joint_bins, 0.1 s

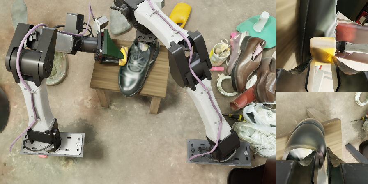R joints 37 143 127 -78 25 52, 379 -48 330, 20 -38 -90, -26 -91 33, 14. L joints -8 120 53 8 71 -34, 312 69 338, 4 -96 -28, 3 -28 96, 30. Camera -115 -15 1292, 30 2 -95, 5 -100 0

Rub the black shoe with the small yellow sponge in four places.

128 128 128 128 128 128 0 127 140 150 111 131 136 52
